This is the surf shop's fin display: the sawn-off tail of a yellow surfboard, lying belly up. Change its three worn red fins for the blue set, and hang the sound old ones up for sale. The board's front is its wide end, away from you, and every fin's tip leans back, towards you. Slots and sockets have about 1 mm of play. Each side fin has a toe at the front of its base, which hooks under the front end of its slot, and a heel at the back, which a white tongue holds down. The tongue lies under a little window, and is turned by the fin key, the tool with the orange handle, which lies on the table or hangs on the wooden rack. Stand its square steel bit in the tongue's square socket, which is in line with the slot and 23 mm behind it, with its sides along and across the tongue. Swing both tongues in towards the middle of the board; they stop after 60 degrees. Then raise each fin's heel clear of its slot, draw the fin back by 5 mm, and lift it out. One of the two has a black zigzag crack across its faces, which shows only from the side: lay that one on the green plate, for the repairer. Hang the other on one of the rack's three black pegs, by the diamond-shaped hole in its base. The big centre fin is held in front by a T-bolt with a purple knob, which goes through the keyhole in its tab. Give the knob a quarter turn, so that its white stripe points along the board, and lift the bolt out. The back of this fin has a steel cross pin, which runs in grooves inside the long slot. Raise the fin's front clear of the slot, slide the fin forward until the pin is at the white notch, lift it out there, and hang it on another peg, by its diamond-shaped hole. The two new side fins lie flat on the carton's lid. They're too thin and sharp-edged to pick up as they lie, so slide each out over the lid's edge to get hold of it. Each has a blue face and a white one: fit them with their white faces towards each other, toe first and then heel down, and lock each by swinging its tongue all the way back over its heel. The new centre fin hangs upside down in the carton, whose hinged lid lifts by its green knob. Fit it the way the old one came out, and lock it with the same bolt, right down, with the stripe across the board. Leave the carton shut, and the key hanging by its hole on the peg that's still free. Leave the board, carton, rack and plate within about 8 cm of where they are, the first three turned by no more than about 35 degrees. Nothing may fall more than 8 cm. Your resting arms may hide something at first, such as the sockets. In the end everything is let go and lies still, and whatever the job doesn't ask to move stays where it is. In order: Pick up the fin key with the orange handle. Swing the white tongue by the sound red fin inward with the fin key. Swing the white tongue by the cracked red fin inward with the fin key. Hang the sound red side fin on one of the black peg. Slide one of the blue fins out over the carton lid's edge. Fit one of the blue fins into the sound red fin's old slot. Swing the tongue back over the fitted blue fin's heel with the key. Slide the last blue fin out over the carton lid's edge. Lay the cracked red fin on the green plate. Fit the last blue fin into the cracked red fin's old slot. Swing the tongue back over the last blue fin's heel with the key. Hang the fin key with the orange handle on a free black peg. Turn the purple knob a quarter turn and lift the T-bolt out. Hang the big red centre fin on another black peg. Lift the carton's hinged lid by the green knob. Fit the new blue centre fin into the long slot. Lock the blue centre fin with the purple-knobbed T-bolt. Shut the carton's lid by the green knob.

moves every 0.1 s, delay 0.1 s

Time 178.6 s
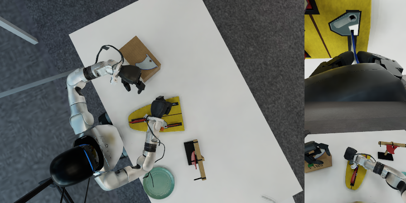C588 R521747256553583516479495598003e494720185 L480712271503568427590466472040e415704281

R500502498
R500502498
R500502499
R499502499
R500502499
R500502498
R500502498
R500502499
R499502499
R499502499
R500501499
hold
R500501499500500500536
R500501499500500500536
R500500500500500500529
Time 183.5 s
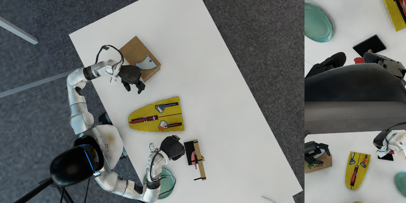C588 R526714203518591463549524584030e499703158 L480712271503568427590466472040e415704281

R503499492500504501500
R503498494500503500500
R502499496
R502500496
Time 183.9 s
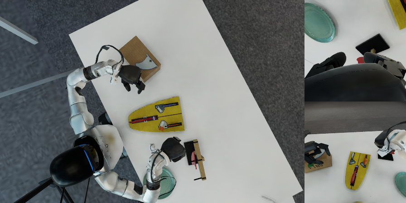C588 R527713201517591462551525583030e499702157 L480712271503568427590466472040e415704281

R502500496
R502500497
R502500497
R502500496
R502500497
R502500497
R502500497
R502500497
R502500497
R501500497 L509505489503500501500
R501500498 L518510478506500503500
L524515470508500505500
L517514478505500505500
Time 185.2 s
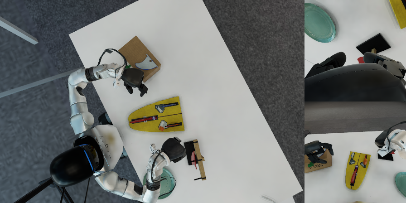C588 R527713201516591462551525582030e499702157 L484713266502571430590468470040e417704281

L517515479506499505500
L520515476507499505500
L524517470508500506500
L517515479506499505500
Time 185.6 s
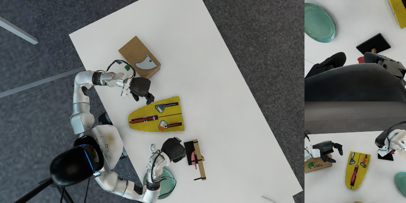C588 R527713201516591462551525582030e499702157 L491717258498575434591474468041e424706282

L517516480507499505500
L520515477508499505500
L525516470509500505500
L516514481507499504500
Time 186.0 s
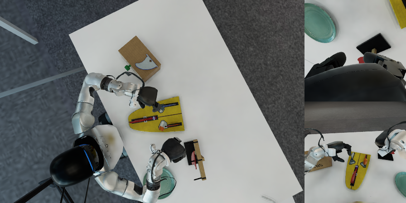C588 R527713200516591462552525582030e499702157 L498721249494579440592481466041e434708280

L516515481508499504500
L520514478509499504500
L524514472509500504500
L518513482508499504500
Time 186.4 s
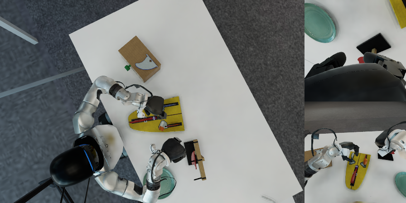C588 R527713200516591462552525582030e499702157 L505725240490583445593488464041e445709277

L515511486507499503500
L514508487507499502500
L514507486506500501500
L512506489506500501500
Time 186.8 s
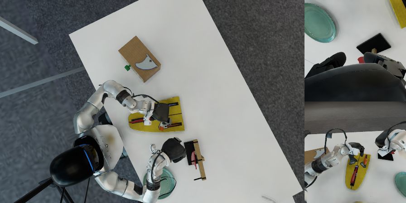C588 R527713200516591462552525582030e499702157 L510729234486586450593495465041e454709272

L510504491505500500500
L509502492504500500500
L508501493504500499500
L508501493504500499500
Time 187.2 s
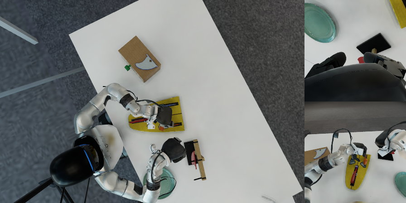C588 R527713200516591462552525582030e499702157 L512731231484587453594499465041e458709269

L507501493504501499500
L507500493504501499500
L506499495503501498500
L504498497503501498500
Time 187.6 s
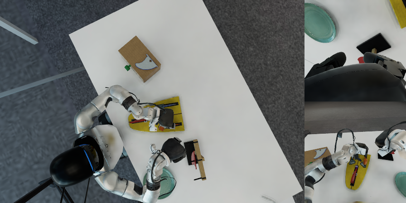C588 R527713200516591462552525582030e499702157 L514733229483588455594501465041e460709267

L503497498502501498500
L503497498502501498500
L503496498502501498500
L502496497502501498500
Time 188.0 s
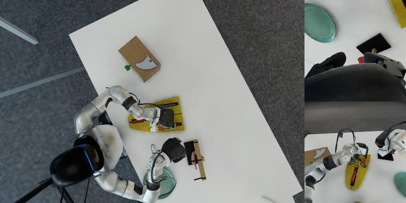C588 R527713200516591462552525582030e499702157 L515733229483588455594501466041e460709266

L502496497502502497500
L502496497502501497500
L502496497502502497500
L502496497502501498500
